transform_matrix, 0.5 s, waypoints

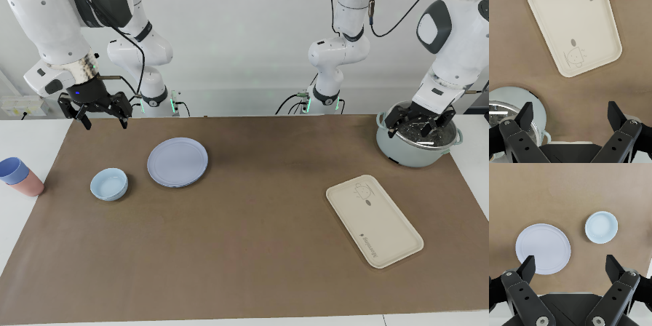R 534 -354 357, 0 -2 -100, 3 -100 2, 87. L 540 443 311, -3 3 -100, -3 -100 -3, 87. Camera 1024 -25 892, -57 3 -82, 3 100 1
right matrix: 1.000 0.027 0.004 0.534 0.027 -0.999 -0.018 -0.354 0.003 0.019 -1.000 0.357; gripper: 0.087
left matrix: 0.999 -0.031 -0.031 0.540 -0.030 -0.999 0.032 0.443 -0.032 -0.031 -0.999 0.311; gripper: 0.087

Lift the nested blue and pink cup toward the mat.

right matrix: 0.987 -0.160 -0.007 0.518 -0.158 -0.980 0.120 -0.413 -0.026 -0.117 -0.993 0.327
